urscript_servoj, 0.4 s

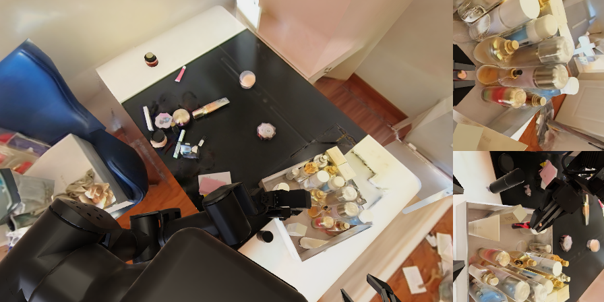R joints 71 -38 -58 -150 -30 32 55, 221 -313 252, 40 58 -71, 82 -57 0, 71. L joints -1 2 -46 -124 -29 69 -38, 342 -127 156, 38 -67 -64, -87 -49 -1, 11. Camera 164 31 862, 30 18 -94, 52 -85 0
servoj([1.2406, -0.6551, -1.0068, -2.6123, -0.5196, 0.5551, 0.9624]) # right
rq_move(84) # right
servoj([-0.0149, 0.0279, -0.8083, -2.1722, -0.4996, 1.2094, -0.6620]) # left
rq_move(228) # left

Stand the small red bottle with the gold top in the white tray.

servoj([1.2634, -0.6645, -1.0170, -2.6089, -0.5339, 0.5422, 0.9463]) # right
servoj([-0.0143, 0.0526, -0.7940, -2.1530, -0.4230, 1.1895, -0.5997]) # left
rq_move(255) # left
